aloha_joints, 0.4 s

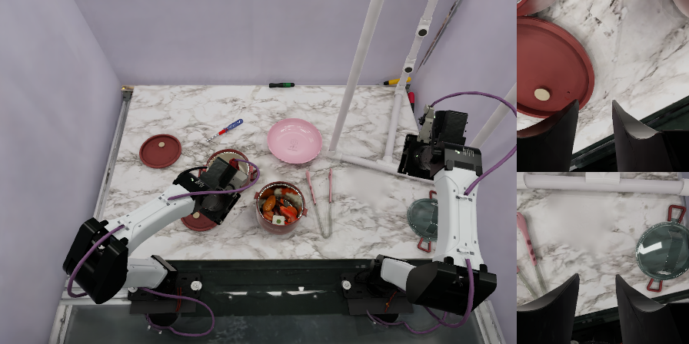R joints -15 68 74 -61 0 0, 259 -370 222, 54 -14 -83, -25 -97 1, 39. L joints -39 75 48 -44 -1 -1, 192 154 74, 27 -20 -94, -60 -80 0, 34. Camera -169 51 972, 49 -2 -87, -1 -100 1
[-0.685, 1.317, 0.839, -0.764, -0.014, -0.021, 0.40, -0.265, 1.181, 1.283, -1.072, 0.001, -0.001, 0.46]

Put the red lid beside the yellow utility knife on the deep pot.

[-0.650, 1.369, 0.731, -0.589, -0.001, 0.010, 0.39, -0.265, 1.181, 1.283, -1.072, 0.001, -0.001, 0.44]
